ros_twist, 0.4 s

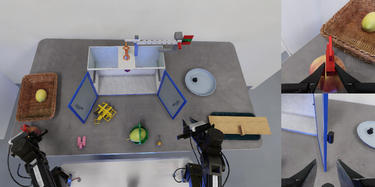R 233 -282 201, 83 22 -51, 26 -97 0, 30. L 212 485 97, 66 54 -52, 63 -77 -1, 12. Camera 7 -18 1002, 42 -6 -91, -3 -100 5

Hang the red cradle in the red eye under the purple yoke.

right_twist: {linear: {x: 0.000, y: 0.000, z: 0.000}, angular: {x: 0.00, y: 0.00, z: 0.00}}
right_gripper: {position: 0.031}
left_twist: {linear: {x: 0.001, y: 0.002, z: 0.001}, angular: {x: 0.00, y: 0.00, z: 0.00}}
left_gripper: {position: 0.000}
